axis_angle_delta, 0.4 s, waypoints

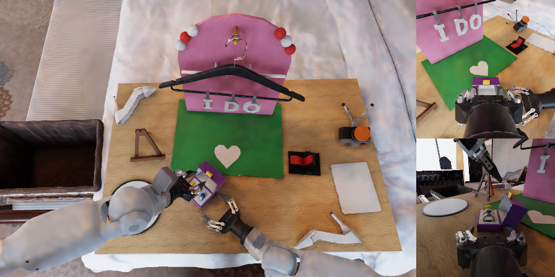R 371 80 91, 54 77 -35, 81 -58 0, 77. L 416 108 209, 52 -41 -75, -61 -79 1, 42. Camera 167 26 1077, 40 8 -91, 14 -99 -2

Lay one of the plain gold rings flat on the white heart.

right position: -1.3 -1.8 1.5; rotation: -0.95 0.15 0.28 0.3; gripper: 7.8
left position: -0.3 0.1 0.7; rotation: 0.05 -0.76 -0.65 0.5; gripper: 4.2
